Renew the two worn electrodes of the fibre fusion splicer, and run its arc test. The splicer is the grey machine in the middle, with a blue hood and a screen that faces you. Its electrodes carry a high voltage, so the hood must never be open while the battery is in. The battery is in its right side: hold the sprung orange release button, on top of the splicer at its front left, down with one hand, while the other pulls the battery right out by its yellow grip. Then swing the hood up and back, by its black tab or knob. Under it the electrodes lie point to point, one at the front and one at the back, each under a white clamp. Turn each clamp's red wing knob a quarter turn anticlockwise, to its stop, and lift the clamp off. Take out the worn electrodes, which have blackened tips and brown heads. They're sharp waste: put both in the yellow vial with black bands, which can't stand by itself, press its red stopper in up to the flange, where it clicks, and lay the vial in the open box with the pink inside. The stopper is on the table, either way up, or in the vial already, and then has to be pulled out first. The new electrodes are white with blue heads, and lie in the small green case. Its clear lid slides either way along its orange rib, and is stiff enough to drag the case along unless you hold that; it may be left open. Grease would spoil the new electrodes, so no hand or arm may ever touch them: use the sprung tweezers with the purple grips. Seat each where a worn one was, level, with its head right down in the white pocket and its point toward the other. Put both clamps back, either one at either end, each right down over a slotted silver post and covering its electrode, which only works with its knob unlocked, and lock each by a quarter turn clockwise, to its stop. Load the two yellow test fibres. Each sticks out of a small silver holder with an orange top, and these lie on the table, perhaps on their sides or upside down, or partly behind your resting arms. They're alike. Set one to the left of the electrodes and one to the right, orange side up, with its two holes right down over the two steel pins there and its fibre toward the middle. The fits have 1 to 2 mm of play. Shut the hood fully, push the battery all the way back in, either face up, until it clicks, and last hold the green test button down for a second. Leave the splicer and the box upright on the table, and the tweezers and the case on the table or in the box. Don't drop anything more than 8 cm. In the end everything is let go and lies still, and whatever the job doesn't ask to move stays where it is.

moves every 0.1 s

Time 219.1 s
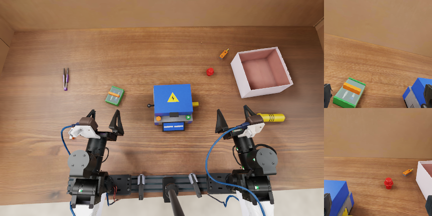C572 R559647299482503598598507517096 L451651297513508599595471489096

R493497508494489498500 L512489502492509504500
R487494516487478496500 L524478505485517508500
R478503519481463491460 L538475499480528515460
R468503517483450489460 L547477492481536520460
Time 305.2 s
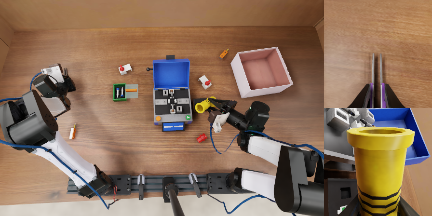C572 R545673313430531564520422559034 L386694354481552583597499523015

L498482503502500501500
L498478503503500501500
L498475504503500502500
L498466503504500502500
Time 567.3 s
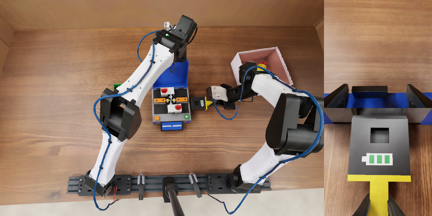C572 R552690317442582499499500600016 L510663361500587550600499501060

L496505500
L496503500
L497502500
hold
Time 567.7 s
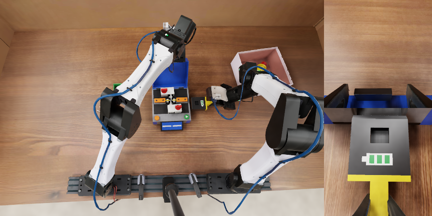C572 R552690317442582499499500600016 L509664361499587549600500502060

hold
hold
hold
hold
hold
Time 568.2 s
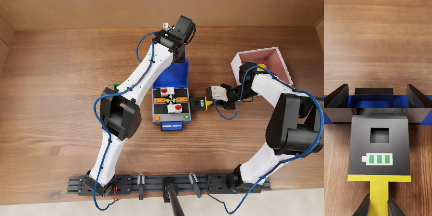C572 R552690317442582499499500600016 L509664361499588548600500502060

L501499500501500500471
L501498500501500500471
L500499500500500500487
L502499500
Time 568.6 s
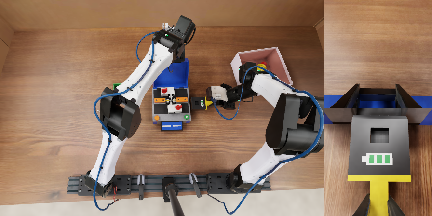C572 R552690317442582499499500600016 L508664361498588548600501502036

L502498500
L502498500
L508479488502502498506
L515459477503504497500
L511453467501503497500
L511447457500503497500
L510450448498503497500
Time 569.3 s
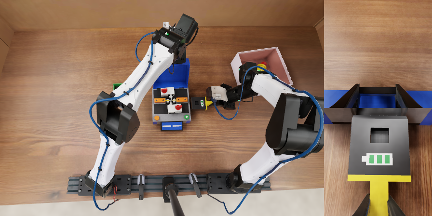C572 R552690317442582499499500600016 L509657354498589546600501502036

L509458445497503497500
L508465439501503498500
L508472436504503498500
L506482431504503499500
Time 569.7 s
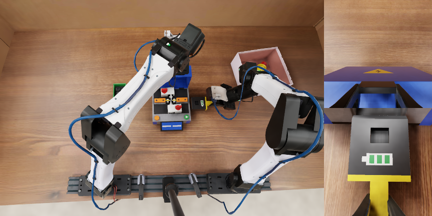C572 R552690317442582499499500600016 L509649337499589546600501501036

L505491431502502500500
L504502431
L504509434
L503518438501501499500
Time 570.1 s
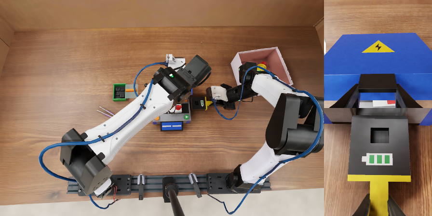C572 R552690317442582499499500600016 L509651317498588548600503499036

L502523443
L502528450502500498500
L501530456
L501531464502499498500
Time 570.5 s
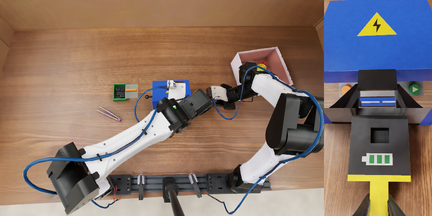C572 R552690317442582499499500600016 L509662302498587550600504498036

L501531469
L500533475501499499500
L500534480500499500500
L499516494503497498500
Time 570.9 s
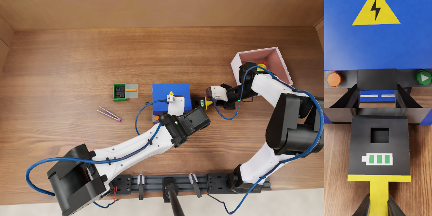C572 R552690317442582499499500600016 L509672296498586551600503499036

L498501507505495497500
L498496508505495497500
L499496507505496498500
L500496506505496498500
L500496506505496498500
L500496506505496498500
L500495506505496498500
L499496506505496498500
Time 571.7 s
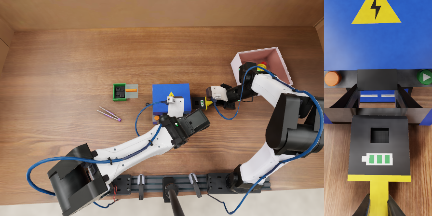C572 R552690317442582499499500600016 L510673296498586551600503499036

L500496506505496498500
L499495506504497498500
L499495506504497498500
L499495506504497498519
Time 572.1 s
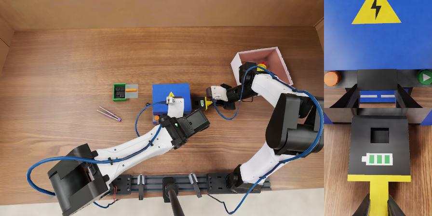C572 R552690317442582499499500600016 L510673296498585553600501501040

L499495506504497499519
L496496503502498500511
L497497501
L497498500
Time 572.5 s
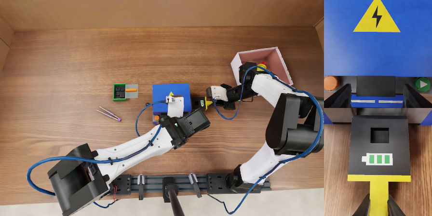C572 R552690317442582499499500600016 L510672298498583555600500503054

L498498499
L501498497500502500500
L503498494
L504497492500503501500
L505496491500504500500
L506493491500503500500
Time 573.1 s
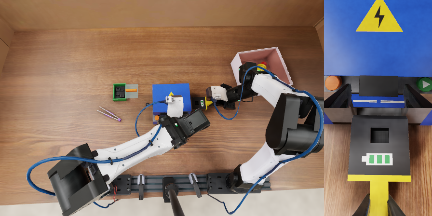C572 R552690317442582499499500600016 L509672297497584555600502503054

L506490491500503499500
L506482490
L508474489501502497500
L506465503497511496500
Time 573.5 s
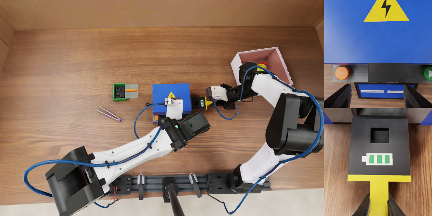C572 R552690317442582499499500600016 L508670294495585553600505501054

L503459519492520495500
L497465529487529497500
L495475532484536499500
L501496520485536500500
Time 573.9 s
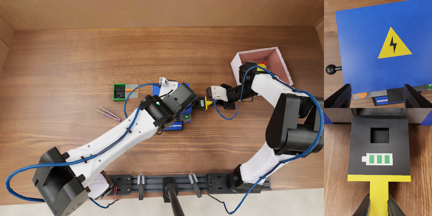C572 R552690317442582499499500600016 L502660306504590543599503485054

L509511510487534500500
L514516499490526500460
L515509498494518498460
L514500499498511496467
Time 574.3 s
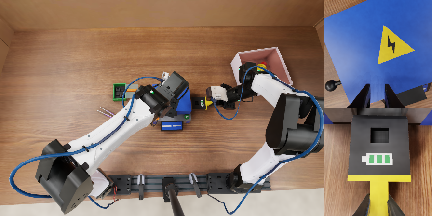C572 R552690317442582499499500600016 L502664307510594533594503465009

L512499500499507496485
L510499500499505497500
L509499499498505497500
L508499500499504498500
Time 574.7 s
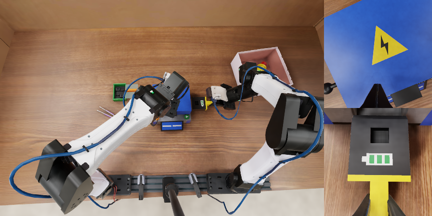C572 R552690317442582499499500600016 L503664307513594532592501461000

L507499501499502498500
L505507502
L503515502
L499520499
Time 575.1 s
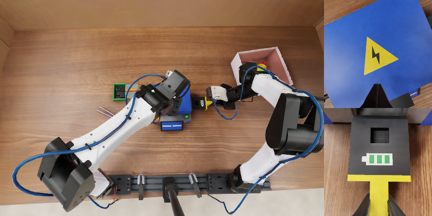C572 R552690317442582499499500600016 L506664309517592534591498460000

L494524493497500503500
L492523492497500504500
L492519493497500503500
L493515493497499503500
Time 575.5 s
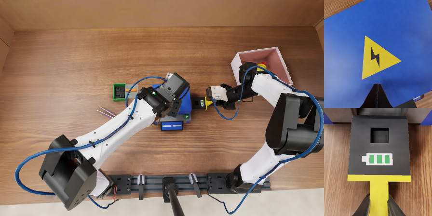C572 R552690317442582499499500600016 L506668309517593534591498459000

L493513493497499503500
L493512494498499503500
L493511494498499503500
L493511493497499503500
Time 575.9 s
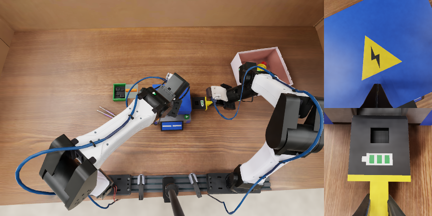C572 R552690317442582499499500600016 L506668309517593534591498459000

L493511493497499503500
L494509494498499502500
L496507496
L496506496
R493505499498500501490 L496506496
R486510497496499502490 L496506496
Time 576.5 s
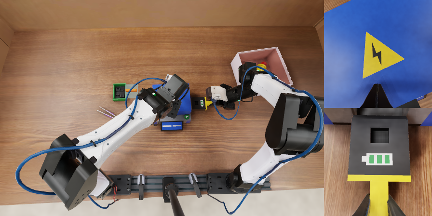C572 R551690317442582498498501600016 L505669308516593533591499459000

R482505497497499502490 L496506496
R482497500499501501490 L496506496
R478493500 L496506496
R470493499500501503490 L496506496
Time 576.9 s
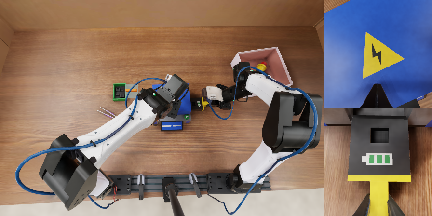C572 R549693318446584498498501600016 L505669308516593533591499459000

R461491496500501505490 L496506496
R453491493499501507490 L496506496
R451492490497501509490 L497506496
R452493486494501510490 L499506495
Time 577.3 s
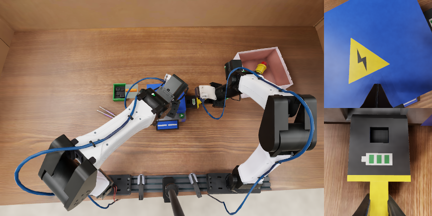C572 R543692320449586501497497600016 L504669309514593535592501460000

R457493484493501510490 L501506494497501500500
R460492484494501510490 L501506494497501500500
R465492485495500510490 L502506494497501500500
R469492485495500511490 L502506494497501500500
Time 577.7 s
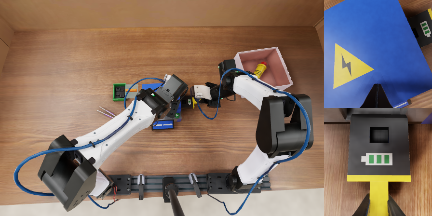C572 R539692320449586501499498600016 L504669309513593535592502461000

R472492485495499511490 L502506495497501500500
R473492485496499511490 L501506496497501500500
R473492485496499511490 L501506496497501500500
R473492485496498511490 L501506495497501500500
